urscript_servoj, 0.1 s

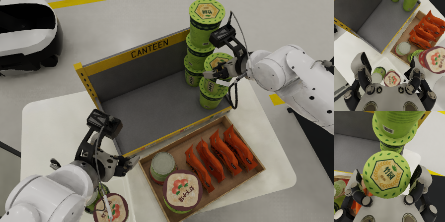R joints -22 -42 33 -90 -22 16 62, 608 -231 287, 66 24 -71, 33 -94 0, 124. L joints 42 -33 -53 -130 16 16 -73, 412 126 314, 52 -48 -71, -67 -74 0, 103. Camera 196 63 897, 44 -13 -89, -28 -96 0
servoj([-0.3879, -0.7391, 0.5715, -1.5764, -0.3894, 0.2791, 1.0859]) # right
rq_move(4) # right
servoj([0.7323, -0.5702, -0.9327, -2.2673, 0.2830, 0.2845, -1.2670]) # left
rq_move(46) # left

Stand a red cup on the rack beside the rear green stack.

servoj([-0.3828, -0.7289, 0.5775, -1.5911, -0.3838, 0.2820, 1.1005]) # right
rq_move(0) # right
rq_move(45) # left
